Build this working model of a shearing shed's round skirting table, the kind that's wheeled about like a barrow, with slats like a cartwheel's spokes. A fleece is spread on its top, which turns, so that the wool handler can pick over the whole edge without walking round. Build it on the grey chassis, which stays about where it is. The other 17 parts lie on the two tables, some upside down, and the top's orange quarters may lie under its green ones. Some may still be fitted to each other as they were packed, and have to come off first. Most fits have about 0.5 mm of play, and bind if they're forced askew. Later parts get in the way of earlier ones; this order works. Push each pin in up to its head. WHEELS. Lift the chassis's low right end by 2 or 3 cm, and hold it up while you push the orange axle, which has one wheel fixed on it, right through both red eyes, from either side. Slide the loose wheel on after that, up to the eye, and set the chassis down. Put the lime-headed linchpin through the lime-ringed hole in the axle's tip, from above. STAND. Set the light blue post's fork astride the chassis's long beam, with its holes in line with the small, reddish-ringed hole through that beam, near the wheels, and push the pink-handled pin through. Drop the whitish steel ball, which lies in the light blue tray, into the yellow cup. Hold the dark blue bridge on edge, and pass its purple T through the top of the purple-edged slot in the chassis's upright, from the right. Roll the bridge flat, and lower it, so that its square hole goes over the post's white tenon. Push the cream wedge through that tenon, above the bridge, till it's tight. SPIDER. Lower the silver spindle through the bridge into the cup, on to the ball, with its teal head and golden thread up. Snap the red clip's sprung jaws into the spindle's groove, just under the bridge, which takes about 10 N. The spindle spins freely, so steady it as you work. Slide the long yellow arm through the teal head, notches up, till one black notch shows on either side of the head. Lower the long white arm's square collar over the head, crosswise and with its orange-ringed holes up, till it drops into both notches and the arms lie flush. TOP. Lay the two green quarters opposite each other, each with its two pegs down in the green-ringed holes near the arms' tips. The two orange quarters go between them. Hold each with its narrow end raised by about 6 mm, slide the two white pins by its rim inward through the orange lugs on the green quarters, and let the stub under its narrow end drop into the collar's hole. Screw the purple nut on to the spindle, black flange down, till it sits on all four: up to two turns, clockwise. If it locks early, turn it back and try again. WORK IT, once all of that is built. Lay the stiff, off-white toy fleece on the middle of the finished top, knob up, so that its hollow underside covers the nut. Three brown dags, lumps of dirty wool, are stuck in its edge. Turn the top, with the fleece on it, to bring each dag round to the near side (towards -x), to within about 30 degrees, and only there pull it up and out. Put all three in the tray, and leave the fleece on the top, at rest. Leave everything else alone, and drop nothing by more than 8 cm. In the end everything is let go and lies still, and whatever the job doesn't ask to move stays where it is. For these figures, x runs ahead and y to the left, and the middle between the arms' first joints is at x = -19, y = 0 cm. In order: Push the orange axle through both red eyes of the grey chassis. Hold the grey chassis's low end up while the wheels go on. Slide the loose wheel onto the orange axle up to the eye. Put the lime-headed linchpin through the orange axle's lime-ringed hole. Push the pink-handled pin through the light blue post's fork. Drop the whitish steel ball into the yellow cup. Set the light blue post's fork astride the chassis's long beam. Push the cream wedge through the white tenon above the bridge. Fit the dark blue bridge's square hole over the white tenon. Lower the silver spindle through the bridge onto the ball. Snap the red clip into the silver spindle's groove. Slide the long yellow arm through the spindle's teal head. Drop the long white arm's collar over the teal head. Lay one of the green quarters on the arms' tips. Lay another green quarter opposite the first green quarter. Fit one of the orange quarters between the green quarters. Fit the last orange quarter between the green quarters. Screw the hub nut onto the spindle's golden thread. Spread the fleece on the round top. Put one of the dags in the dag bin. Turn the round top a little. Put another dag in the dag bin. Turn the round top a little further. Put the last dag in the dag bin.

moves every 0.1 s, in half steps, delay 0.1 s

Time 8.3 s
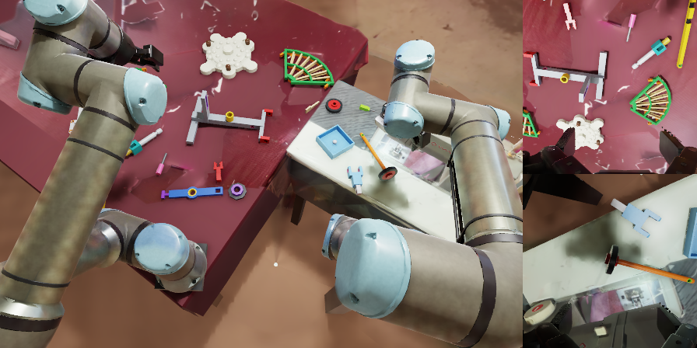C563 R600697378529596500449515585088 L426642395501588548400501500087

R457546481505520478500
R461542478509518479500
R465536480509516481500
R469530482509512483500
R473524486509510483500
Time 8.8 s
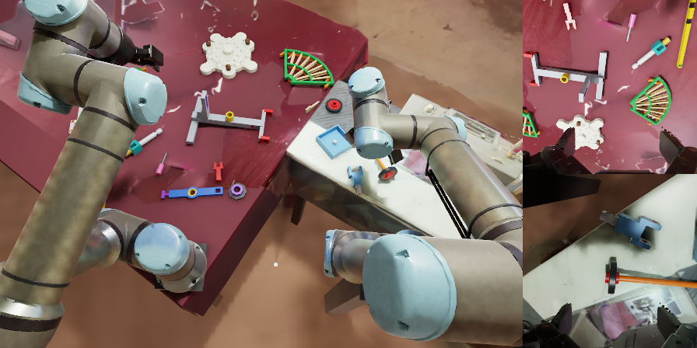C563 R591707373544590499465518592088 L426642395501588548400501500087

R479518487509508487500
R485514491507506490500
R492508494504502494500
R496504498
hold
